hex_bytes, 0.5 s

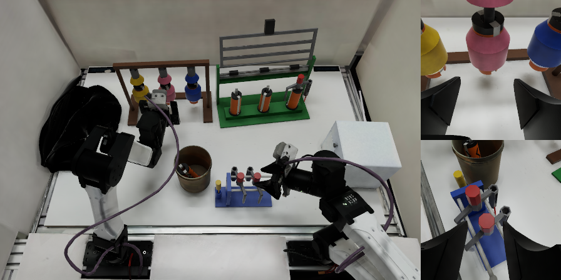R 132 777 354, -86 29 42, 44 -1 90, 46. L -178 849 666, 7 8 99, 100 -1 -7, 73. Camera 954, -1 85 52, 100 2 0

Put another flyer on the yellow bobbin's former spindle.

77A7D98718318007EE752800800800800800800205
